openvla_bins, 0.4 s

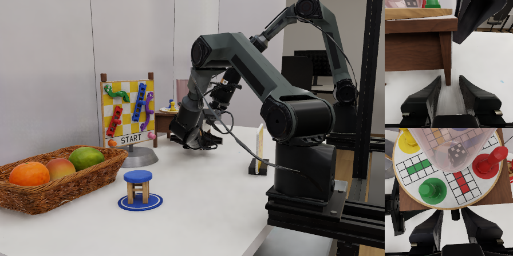R 64 -28 1222, -42 87 27, 25 -17 95, 39. L 29 53 1162, 23 24 94, 97 5 -25, 39. Camera 282, 0 -98 -18

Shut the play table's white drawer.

143 98 119 129 126 132 102 118 120 100 126 123 130 102
